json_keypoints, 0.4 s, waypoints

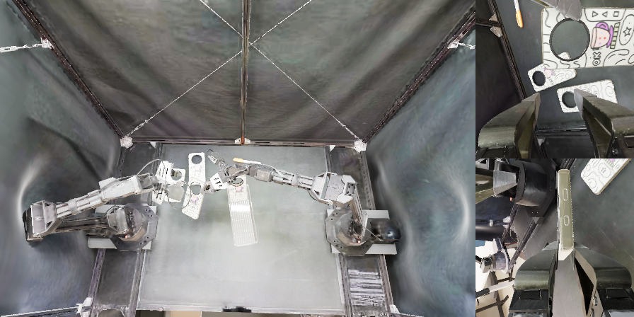R 114 154 193, -22 79 -58, 50 -42 -76, 10. L 137 250 248, 38 -43 -82, -82 25 -51, 40. Camera -228 10 1255, 42 1 -91, 2 -100 0
{"right": {"points": [140.0, 59.2, 262.2, 106.4, 160.0, 204.5, 121.6, 147.3, 181.4]}, "left": {"points": [92.2, 302.0, 345.8, 112.8, 257.4, 232.2, 162.2, 242.6, 262.8]}}

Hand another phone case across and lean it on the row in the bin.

{"right": {"points": [163.0, -23.4, 288.1, 125.7, 67.0, 217.9, 142.5, 63.7, 207.5]}, "left": {"points": [185.8, 278.2, 292.1, 189.3, 253.1, 170.9, 246.4, 243.8, 189.8]}}
